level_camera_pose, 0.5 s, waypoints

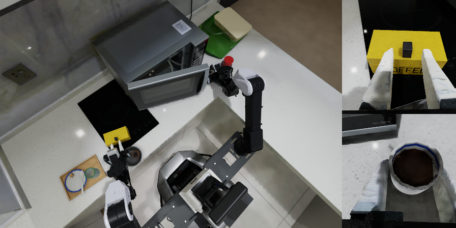R 239 899 613, -39 49 78, 89 1 45, 52. L -275 833 139, -36 26 90, 93 0 37, 33. Camera 926, 0 94 34, 100 0 0
R560725403461549578589501545052 L431708285464526590593500537033

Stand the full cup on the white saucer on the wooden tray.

R560717400457549576587500549012 L431708285464526590593500537034
